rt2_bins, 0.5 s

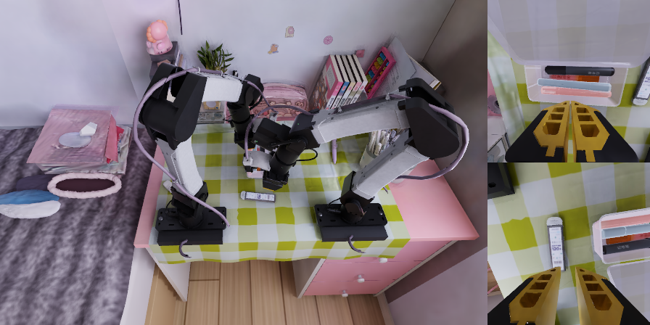R 96 4 65, 9 27 -96, 98 -18 4, 18. L 234 52 78, 5 -22 -97, -100 1 -6, 0. Camera -382 90 743, 63 -2 -77, -3 -100 0

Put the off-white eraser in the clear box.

0 128 128 128 129 128 129 206 128 128 128 128 128 127 255
